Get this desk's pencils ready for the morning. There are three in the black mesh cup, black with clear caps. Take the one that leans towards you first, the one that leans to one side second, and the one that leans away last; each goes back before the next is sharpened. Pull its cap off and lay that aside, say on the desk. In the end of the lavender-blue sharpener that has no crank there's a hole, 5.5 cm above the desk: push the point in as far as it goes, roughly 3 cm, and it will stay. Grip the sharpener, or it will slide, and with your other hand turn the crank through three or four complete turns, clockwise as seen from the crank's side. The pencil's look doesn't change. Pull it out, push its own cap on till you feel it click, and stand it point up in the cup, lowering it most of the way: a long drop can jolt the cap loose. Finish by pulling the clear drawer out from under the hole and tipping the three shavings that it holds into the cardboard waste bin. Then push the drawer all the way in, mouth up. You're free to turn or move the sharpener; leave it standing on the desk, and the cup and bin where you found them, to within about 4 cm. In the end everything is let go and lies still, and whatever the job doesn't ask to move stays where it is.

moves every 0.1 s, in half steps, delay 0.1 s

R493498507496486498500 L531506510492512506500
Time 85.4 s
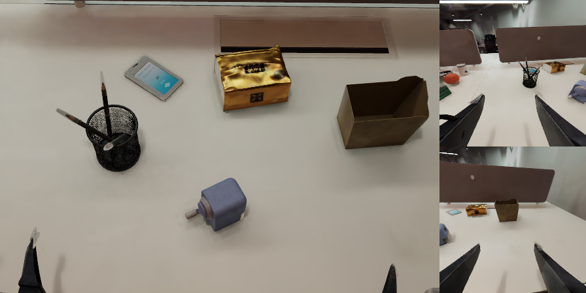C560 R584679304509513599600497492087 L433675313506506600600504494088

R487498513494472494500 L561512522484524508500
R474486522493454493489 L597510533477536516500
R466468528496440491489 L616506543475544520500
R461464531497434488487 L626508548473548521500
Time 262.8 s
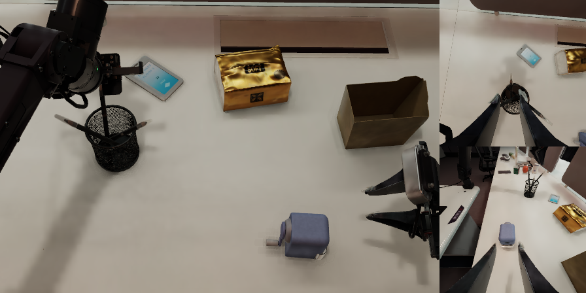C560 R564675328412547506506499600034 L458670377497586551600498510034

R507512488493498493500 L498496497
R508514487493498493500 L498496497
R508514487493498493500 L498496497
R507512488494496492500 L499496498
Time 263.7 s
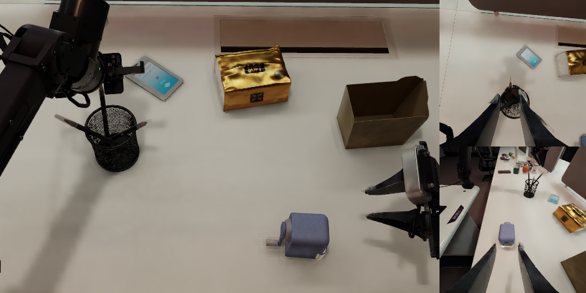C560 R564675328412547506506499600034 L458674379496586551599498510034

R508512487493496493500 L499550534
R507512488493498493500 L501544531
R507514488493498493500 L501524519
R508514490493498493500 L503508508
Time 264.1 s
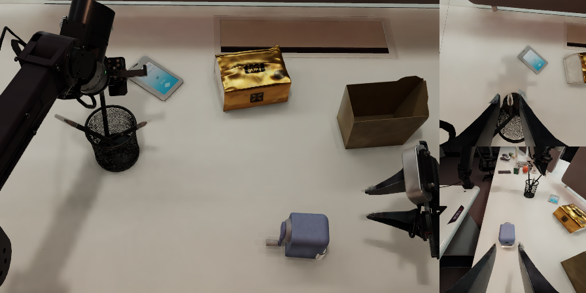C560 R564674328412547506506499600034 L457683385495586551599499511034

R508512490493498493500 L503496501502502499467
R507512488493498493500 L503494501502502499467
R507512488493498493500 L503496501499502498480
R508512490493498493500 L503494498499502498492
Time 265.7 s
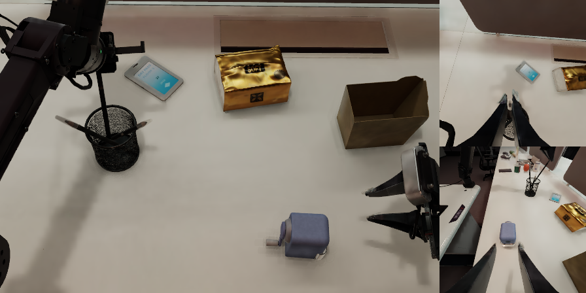C560 R564675327412548505506500600034 L457667390495577563600498510010

R504508492497498495500 L502416503521500503492
R504508492497498495500 L507414500520500501492
R504506495 L540406473513494484492
R502504496 L570406446505490468492
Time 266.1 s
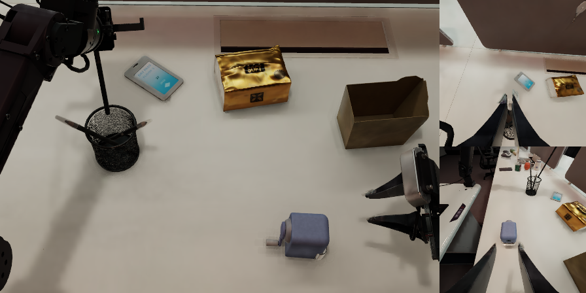C560 R565676327413549504505501600034 L459652391495568573599497510009

L594434422497486456492
L599458414492486452492
L602474415493484450492
L603470413497482446492
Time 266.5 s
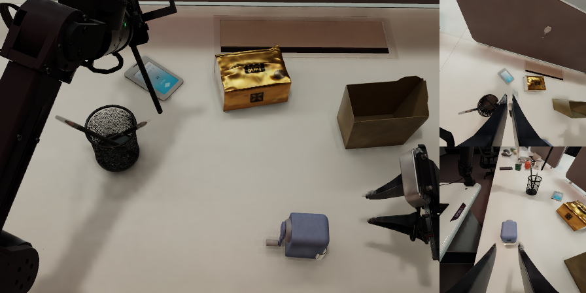C560 R565676327413550504505501600034 L476640379506569573595473518009

L607480416504480445492
L606496421505480446492
L603518428504480449492
L599530433505480451492
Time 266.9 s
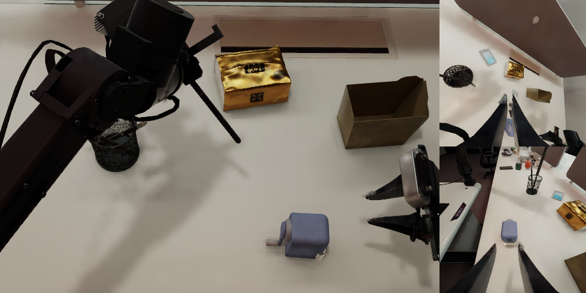C560 R565676326413550503505501600034 L497641362519566573580447527009

L596540435505480453492
L594544436505482453492
L591552441504482456492
L588556445505484458492
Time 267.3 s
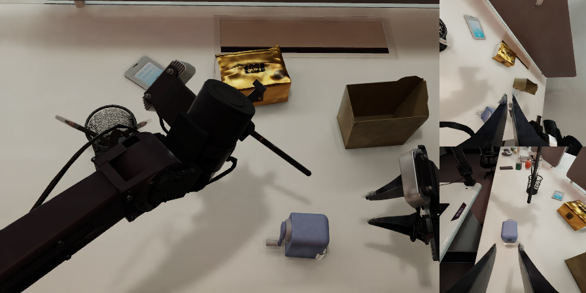C560 R565676326413550503505502600034 L515652348528560575562429534009

L585562447505484461492
L585566447503486462492
L583576451503486464492
L581582452502486467492
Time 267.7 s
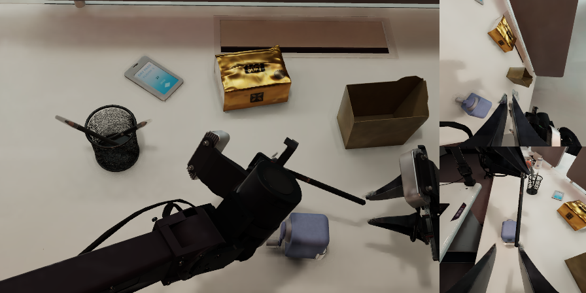C560 R565676326413550503505502600034 L532667337534553578542417537009

L580582454502486467492
L581580452502488467492
L549544472502492477492
L518510490501494487492
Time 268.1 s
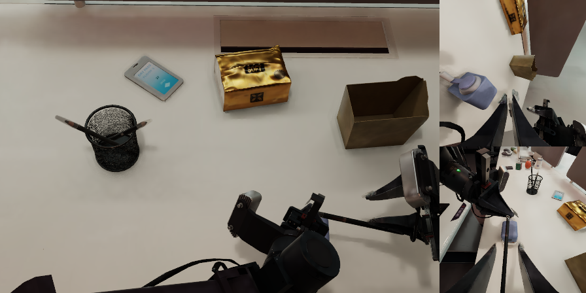C560 R565676326413550503505502600034 L546684328538547580526412540009

L499484506503494493492
L497488507502496496492
L499490503
L499490503
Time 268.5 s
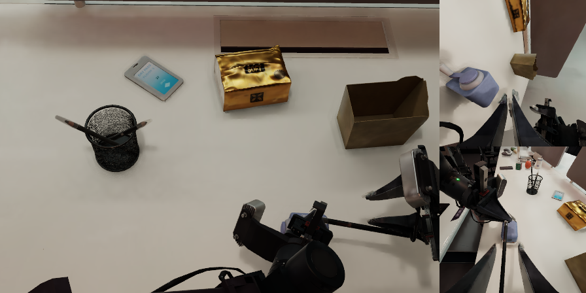C560 R565676326413550503505502600034 L547685328537545581522411540010

L499492503
L500492500
L500490500
L500492500
L500492500
L500492500
L500492500
L500490500
L500492500
L500494500
R496512498 L500494500
R494524494 L500492500
R491540494500504500500 L500492500
R487548495 L500494500
R480540499 L500494500
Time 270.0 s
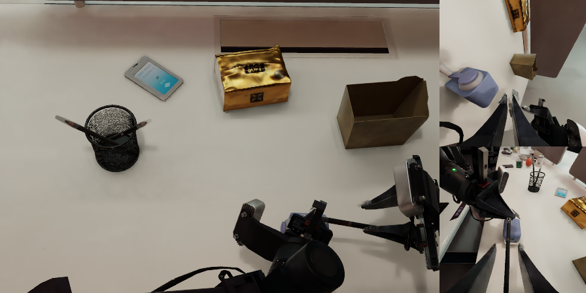C560 R564682324414550503505503600034 L547685328537545581522411540010

R476528504 L500492500
R474518508 L500492500
R473512511 L500494500
R482504510502504503500 L500494500
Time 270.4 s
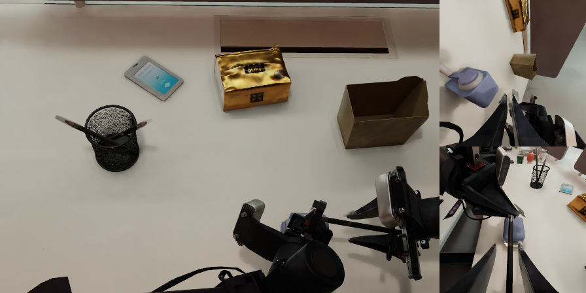C560 R559688323414551503505503600034 L547685328538545581522411540010

R491498508502504503500 L500494500
R497496507502504503466 L500494500
R499496506502502503466 L500492500
R499494506502502503480 L500494500
